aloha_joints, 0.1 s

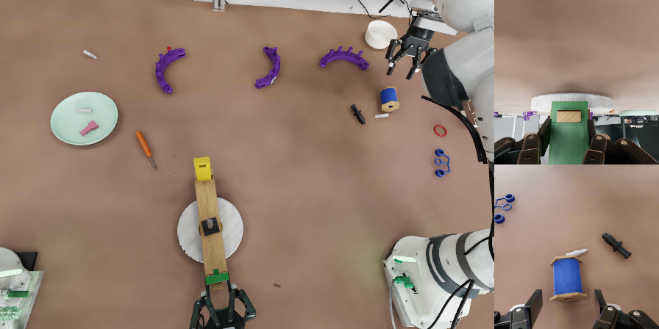R joints 27 67 -60 -67 46 71 163, 578 -587 96, -58 13 -81, 21 98 0, 64. L joints 15 -72 -123 -102 -2 109 60, -23 8 55, 90 16 -41, -18 98 0, 44. Camera -3 7 706, 38 -11 -92, -4 -99 10
[0.260, -1.253, -2.145, -1.777, -0.041, 1.900, 1.051, 0.50, 0.464, 1.175, -1.050, -1.166, 0.809, 1.244, 2.844, 0.73]

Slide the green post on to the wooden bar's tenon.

[0.267, -1.255, -2.144, -1.777, -0.035, 1.907, 1.053, 0.05, 0.464, 1.175, -1.050, -1.166, 0.809, 1.244, 2.844, 0.72]
